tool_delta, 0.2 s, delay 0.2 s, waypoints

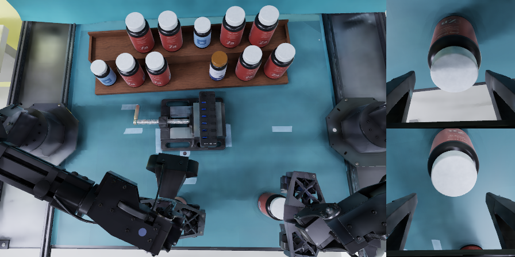R 186 524 -62, 0 100 -1, -12 -1 -99, 65. L -69 544 -72, -4 100 1, 99 4 -15, 66. Camera 676, -3 97 22, 100 3 0

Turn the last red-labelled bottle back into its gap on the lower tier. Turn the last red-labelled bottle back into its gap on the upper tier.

R504502514502501498501 L496505497498500499501
